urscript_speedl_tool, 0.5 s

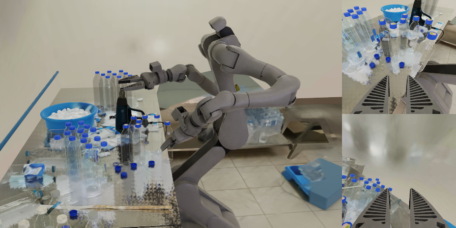R -239 505 1810, -86 7 -51, -49 -36 79, 52. L -15 696 1490, -47 71 53, 75 0 66, 45. Base. Camera 845, 0 34 94, 100 0 0

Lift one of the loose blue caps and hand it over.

speedl(in_tool([0.000, 0.000, 0.000, 0.00, 0.00, 0.00]), a=5) # right
rq_move(144) # right
speedl(in_tool([-0.007, 0.007, 0.028, 0.00, 0.01, -0.02]), a=5) # left
rq_move(157) # left
set_base([0.003, -0.001, 0.000])
